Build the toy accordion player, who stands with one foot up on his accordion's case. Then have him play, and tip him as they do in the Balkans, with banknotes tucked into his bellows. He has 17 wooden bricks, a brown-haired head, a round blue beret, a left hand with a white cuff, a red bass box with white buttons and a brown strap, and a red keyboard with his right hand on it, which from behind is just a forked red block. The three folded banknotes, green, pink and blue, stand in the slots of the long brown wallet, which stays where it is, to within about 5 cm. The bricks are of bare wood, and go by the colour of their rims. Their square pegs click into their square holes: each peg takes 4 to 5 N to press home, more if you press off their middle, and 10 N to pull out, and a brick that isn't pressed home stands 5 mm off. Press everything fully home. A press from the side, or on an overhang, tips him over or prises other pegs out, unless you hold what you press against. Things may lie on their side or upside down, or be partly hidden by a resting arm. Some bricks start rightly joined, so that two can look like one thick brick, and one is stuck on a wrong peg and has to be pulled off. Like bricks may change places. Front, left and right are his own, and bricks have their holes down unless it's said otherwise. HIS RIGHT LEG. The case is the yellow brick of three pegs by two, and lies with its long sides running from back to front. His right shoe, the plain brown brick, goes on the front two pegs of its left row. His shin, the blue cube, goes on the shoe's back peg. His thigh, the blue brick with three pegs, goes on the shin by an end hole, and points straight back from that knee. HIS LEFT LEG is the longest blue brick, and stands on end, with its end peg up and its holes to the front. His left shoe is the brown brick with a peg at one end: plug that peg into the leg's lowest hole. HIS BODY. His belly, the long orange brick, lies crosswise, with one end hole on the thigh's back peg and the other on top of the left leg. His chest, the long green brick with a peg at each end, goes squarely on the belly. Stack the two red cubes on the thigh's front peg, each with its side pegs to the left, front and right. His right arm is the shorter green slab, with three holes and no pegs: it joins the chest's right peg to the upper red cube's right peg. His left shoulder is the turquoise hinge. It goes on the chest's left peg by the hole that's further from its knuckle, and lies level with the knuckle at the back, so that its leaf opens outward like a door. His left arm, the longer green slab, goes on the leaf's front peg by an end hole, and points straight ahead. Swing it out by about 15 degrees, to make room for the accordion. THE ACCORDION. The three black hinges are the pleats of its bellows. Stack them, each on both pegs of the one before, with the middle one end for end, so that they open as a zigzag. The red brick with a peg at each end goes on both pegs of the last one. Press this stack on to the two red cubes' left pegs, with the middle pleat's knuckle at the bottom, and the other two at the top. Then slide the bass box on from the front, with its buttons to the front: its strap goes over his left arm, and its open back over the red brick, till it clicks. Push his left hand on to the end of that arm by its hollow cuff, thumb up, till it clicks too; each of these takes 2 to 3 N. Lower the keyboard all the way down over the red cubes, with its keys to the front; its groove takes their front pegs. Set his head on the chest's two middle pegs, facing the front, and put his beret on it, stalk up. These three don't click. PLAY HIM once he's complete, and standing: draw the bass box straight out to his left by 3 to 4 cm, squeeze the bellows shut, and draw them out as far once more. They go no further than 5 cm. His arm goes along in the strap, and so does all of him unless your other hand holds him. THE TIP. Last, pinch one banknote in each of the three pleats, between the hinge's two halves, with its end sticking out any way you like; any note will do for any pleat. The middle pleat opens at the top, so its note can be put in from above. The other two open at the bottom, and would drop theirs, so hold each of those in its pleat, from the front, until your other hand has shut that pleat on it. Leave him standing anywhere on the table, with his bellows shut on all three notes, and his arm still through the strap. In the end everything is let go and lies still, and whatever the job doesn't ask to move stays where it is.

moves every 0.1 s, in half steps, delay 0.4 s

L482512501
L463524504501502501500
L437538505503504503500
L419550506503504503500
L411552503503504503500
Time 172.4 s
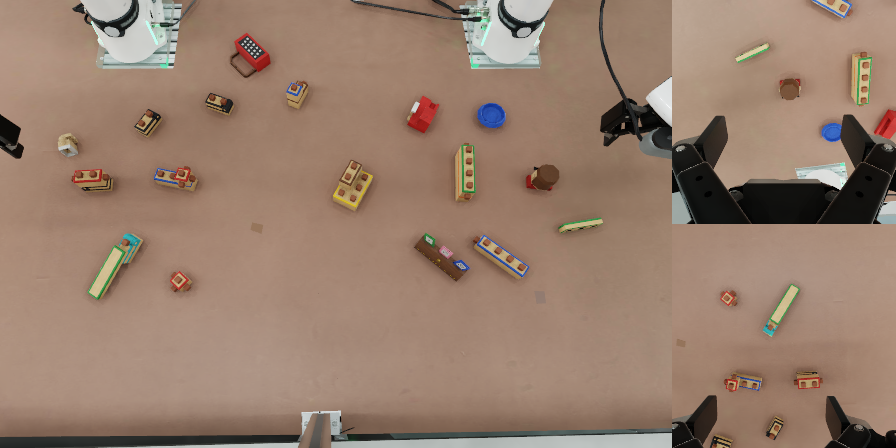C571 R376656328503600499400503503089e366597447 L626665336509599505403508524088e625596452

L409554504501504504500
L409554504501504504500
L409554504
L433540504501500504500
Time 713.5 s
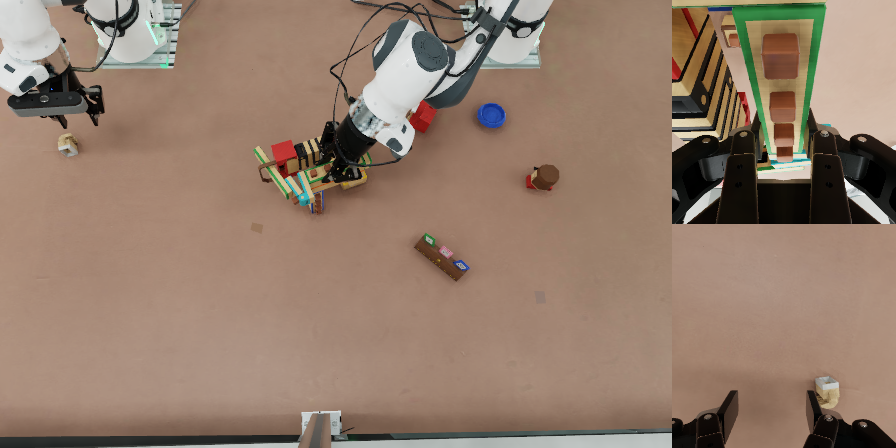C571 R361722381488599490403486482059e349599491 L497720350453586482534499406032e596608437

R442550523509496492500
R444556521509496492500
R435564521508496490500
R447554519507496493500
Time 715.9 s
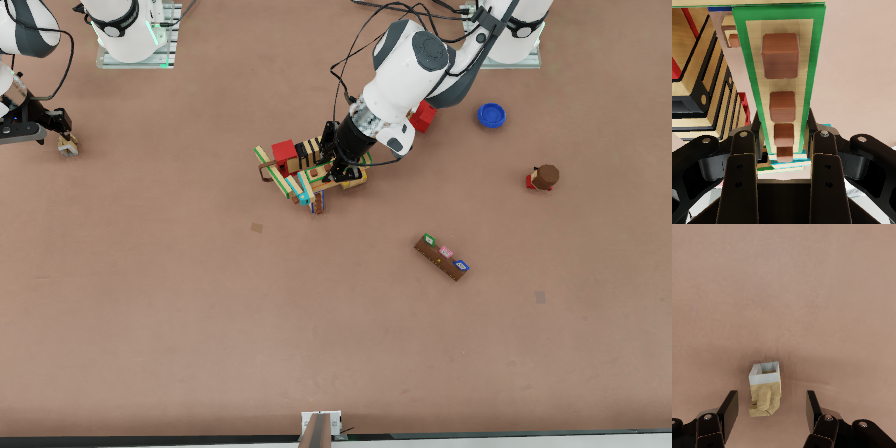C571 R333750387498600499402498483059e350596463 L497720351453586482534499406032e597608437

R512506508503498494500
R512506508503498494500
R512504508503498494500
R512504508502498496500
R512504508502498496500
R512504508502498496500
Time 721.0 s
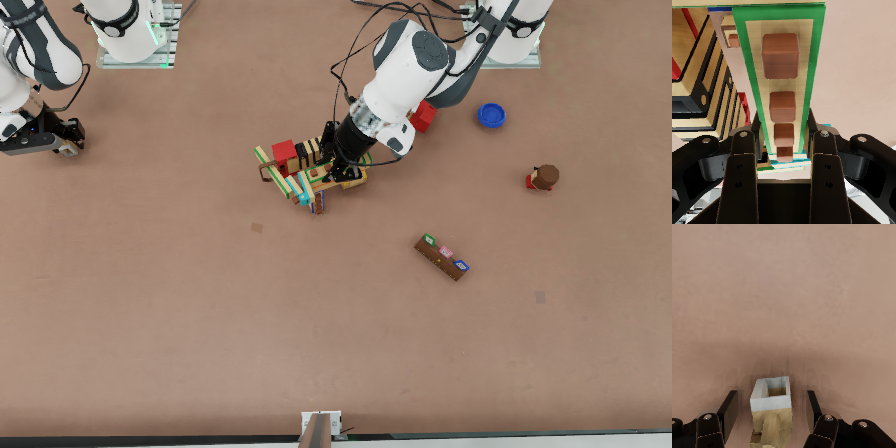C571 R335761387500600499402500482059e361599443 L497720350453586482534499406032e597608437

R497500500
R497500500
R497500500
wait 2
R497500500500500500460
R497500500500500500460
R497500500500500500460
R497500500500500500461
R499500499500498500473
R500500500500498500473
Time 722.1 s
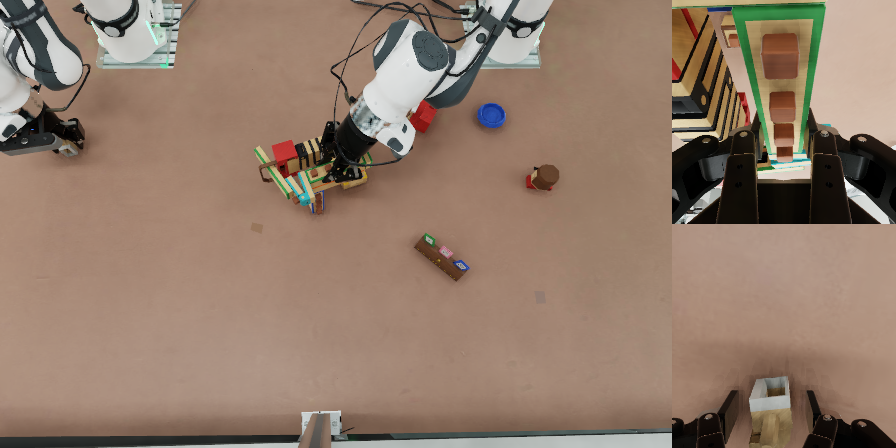C571 R335761387500600499402500482040e361599443 L497720350453586482534499406032e597608437

R500500500500500500473
hold
hold
hold
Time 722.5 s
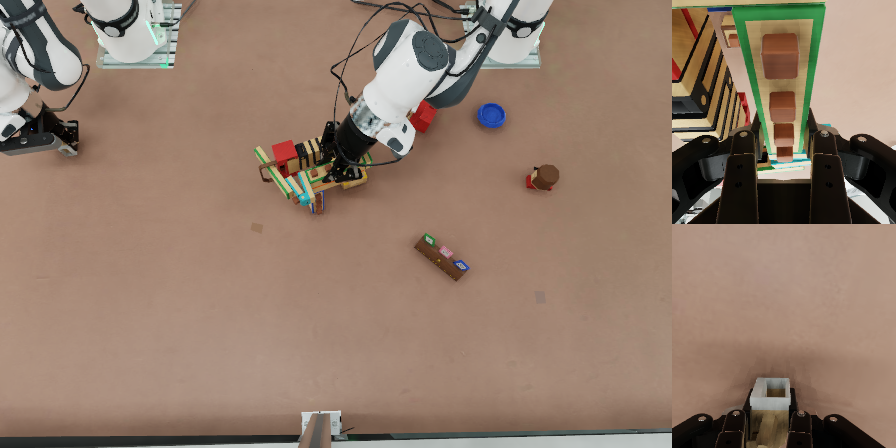C571 R335761387500600499402500481028e361599443 L497720350453586482534499406032e597608437

hold
R500480500
R500458500
R516424485500500500490
R543394470499500496490
R568392450496498493490
R575400440495496494490
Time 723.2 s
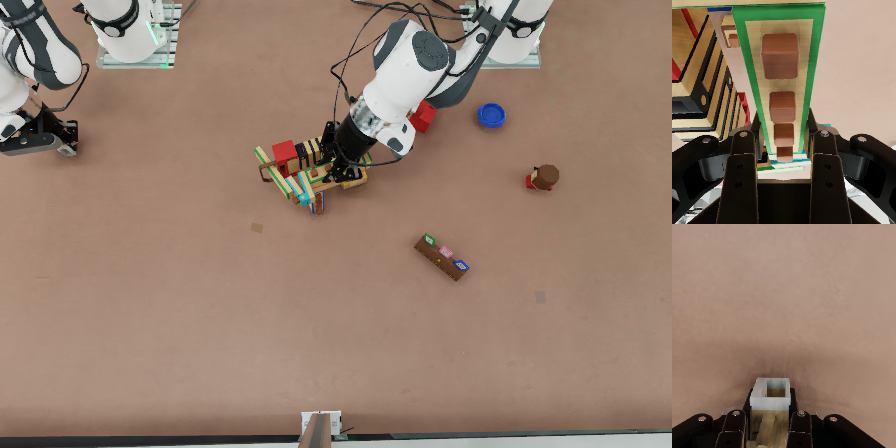C571 R333761387497600500402497480028e359598446 L497720350453586482534499406032e597608437

R575418443496494498490
R554448464
R557462467501494504490
R564470466503494506490
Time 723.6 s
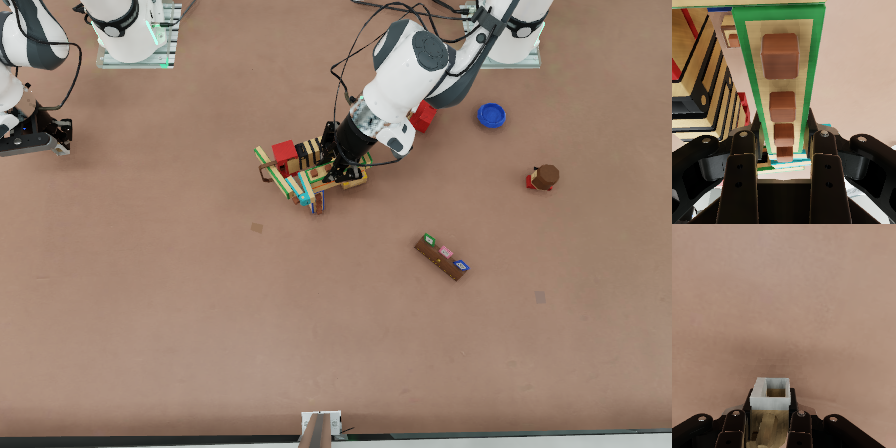C571 R338749380497600500402497478028e353596456 L497720350453586482534499406032e597608437

R576468461503492506490
R564474469503494503490
R568476471503496503490
R572478472504496502490
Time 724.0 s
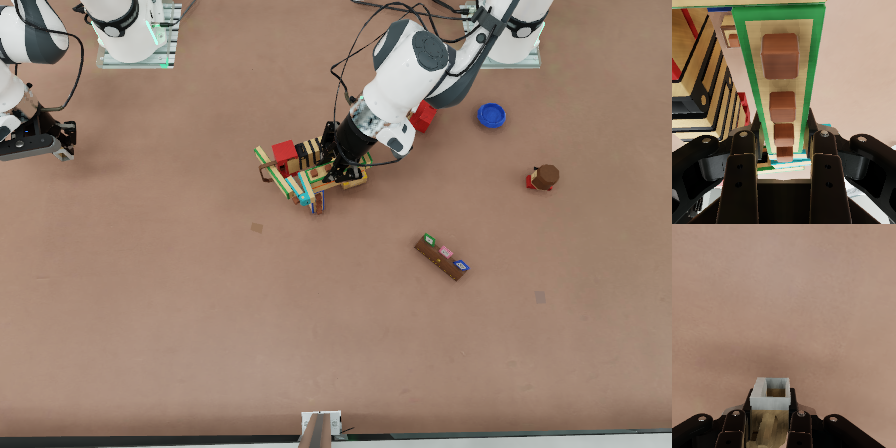C571 R347742373497600498403496474028e352596461 L497720350453586482534499406032e597608437

R581478470503496503490
R568484476
R570484479504498504490
R575486481506498503490
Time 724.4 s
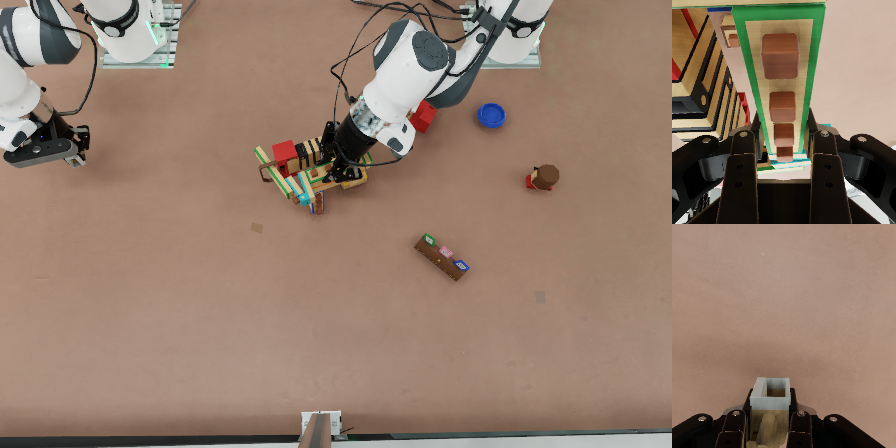C571 R357738368496600497405495469028e354596460 L497720350453586482534499406032e597608437

R585482480506498503490
R570486485
R573486488504498502490
R578486491504498502490
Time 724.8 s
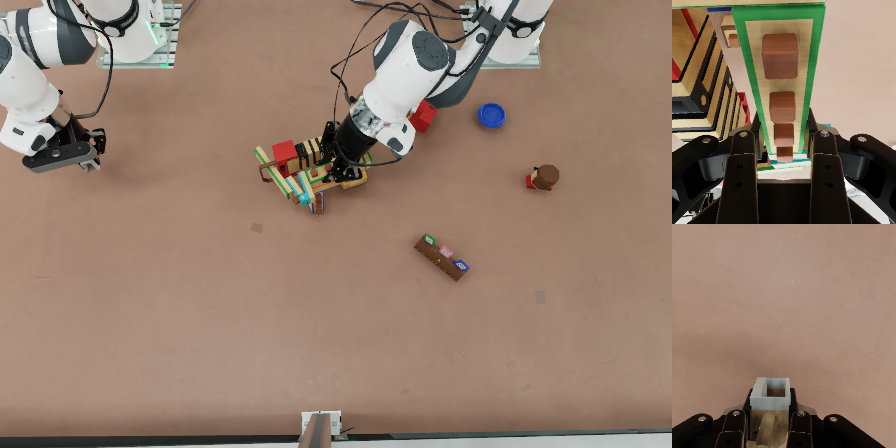C571 R368735364495600496406494466028e357595458 L497720350453586482534499406032e597608437

R588482493504496502490
R571484495
R575486499504498502490
R578486502504498502490
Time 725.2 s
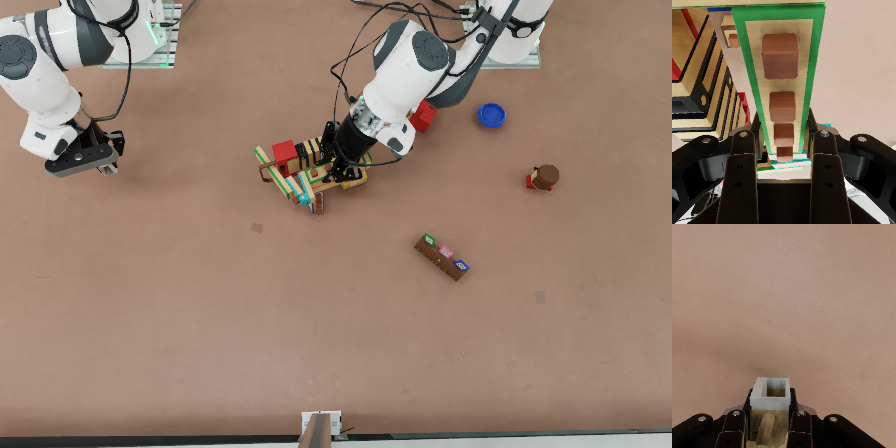C571 R379733361495600496408494462028e360596456 L497720350453586482534499406032e597608437

R589484503504498502490
R573486504
R576486507504498502490
R577486511504498502490
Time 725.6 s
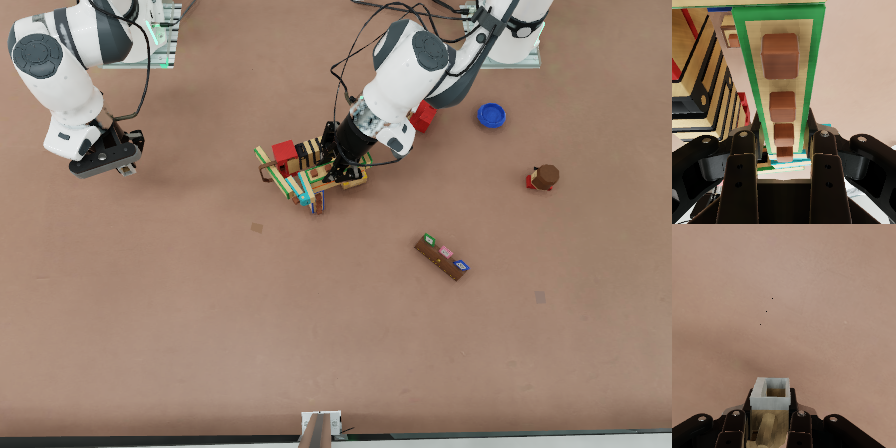C571 R391731360495600496409494458028e363596454 L497720350453586482534499406032e597608437

R589484514504498502490
R572486513
R576486518504498502490
R577488519506498500490
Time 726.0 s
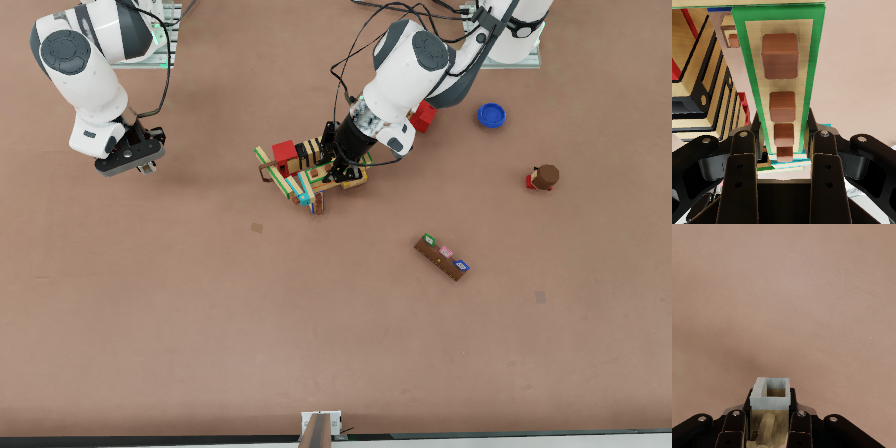C571 R402729360496600496411495455028e366596453 L497720350453586482534499406032e597608437

R587486524506498500490
R570488520
R572488523504498502490
R575486526504498502490
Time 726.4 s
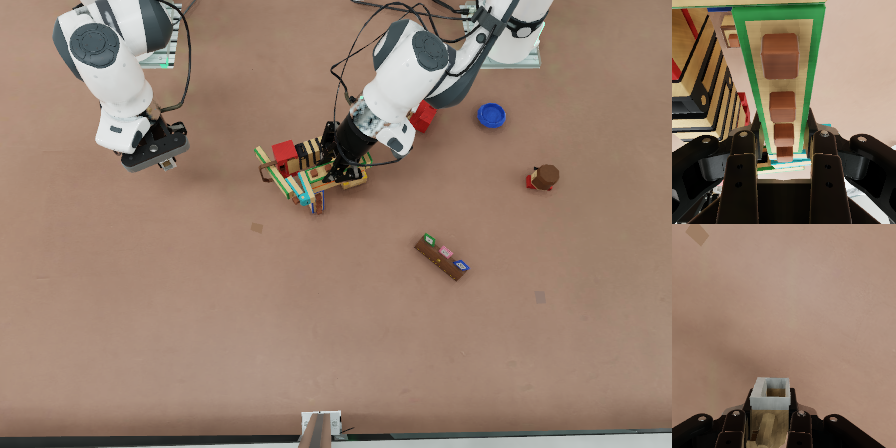C571 R414727362497600497413495452028e369596453 L497720350453586482534499406032e597608437

R585484531506498500490
R570486526
R572488526504498502490
R574488525504498502490
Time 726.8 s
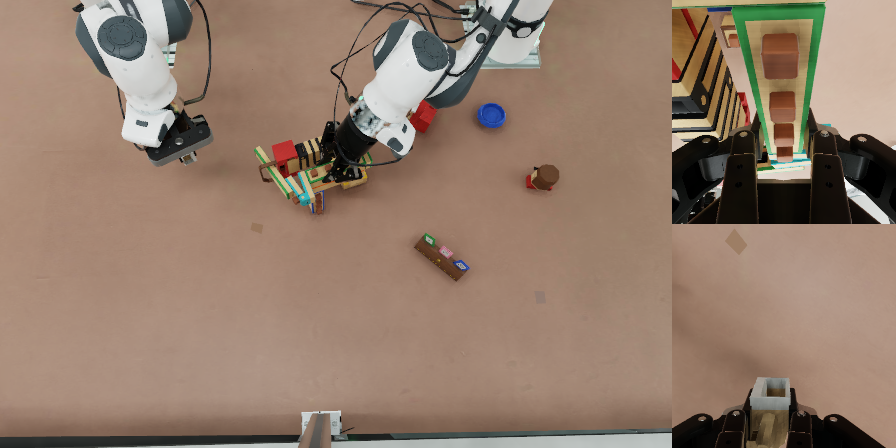C571 R425726365498600497414497448028e372596452 L497720350453586482534499406032e597608437

R585488528506498500490
R568488525
R568488519504500502490
R566490513504500502490
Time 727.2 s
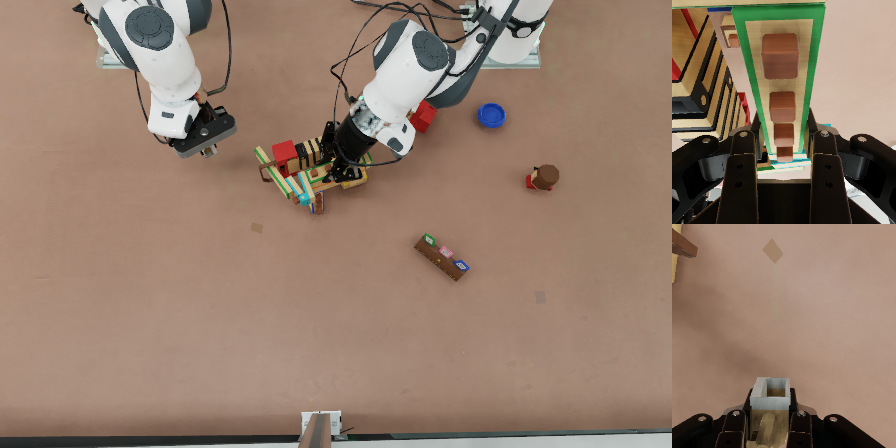C571 R437725369499600498416498445028e375597452 L497720350453586482534499406032e597608437

R565490512
R549492509504502502490
R541494501
R534494493
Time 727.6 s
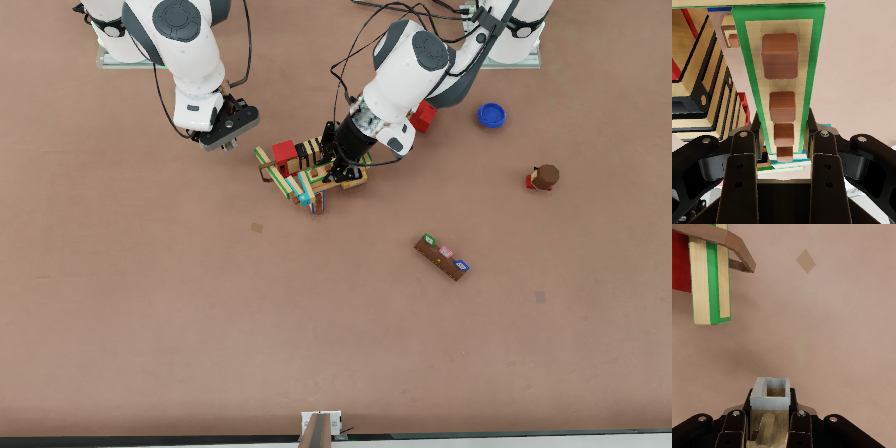C571 R447723372500600499418499443028e379598451 L497720350453586482534499406032e597608437

R530492489503502503490
R529492490
R522494494
R517494495
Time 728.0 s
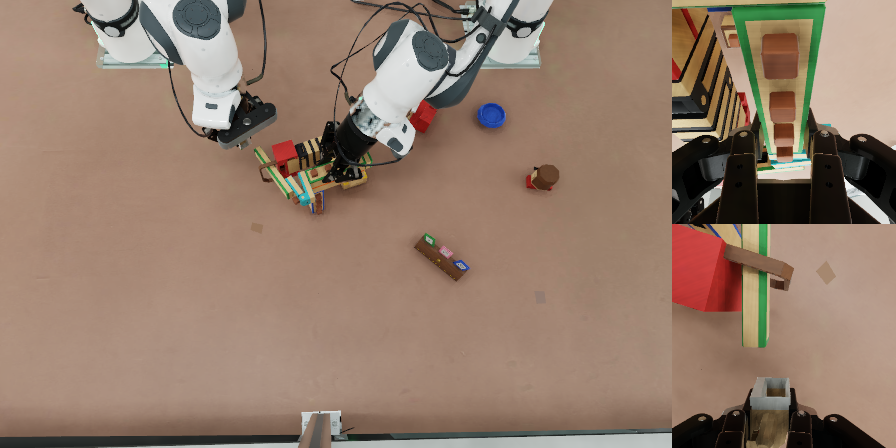C571 R454723372501600499419500442028e383599450 L497720350453586482534499406032e597608437

R514494495506502503490
R515494492504502502490
R515492489
R513494491
